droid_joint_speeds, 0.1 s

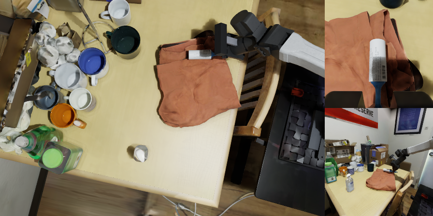R joints -24 117 92 -35 -19 -33, 447 -164 111, 56 11 -82, 23 -97 3, 8. Camera 577 186 1150, 3 -11 -99, -97 -25 0

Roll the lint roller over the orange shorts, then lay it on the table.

[0.29, 0.04, -0.12, -0.03, 0.00, -0.02, 1.00]
